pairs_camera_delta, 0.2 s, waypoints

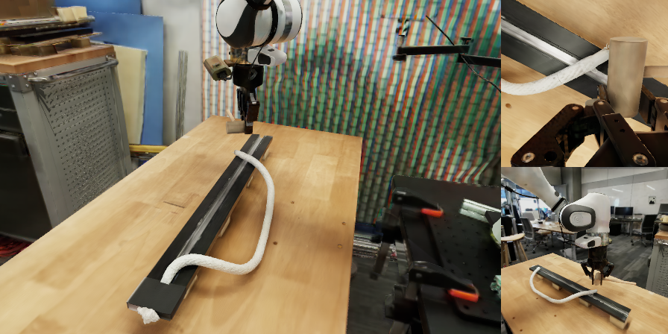R -10 -106 867, -3 88 48, -26 -47 85, 29. Camera 447, 4 -88 -46

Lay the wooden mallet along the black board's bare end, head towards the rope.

position x=+28 y=+8 z=+9 rotation rx=-1.7 ry=+20.6 rz=+11.6 grip=-28
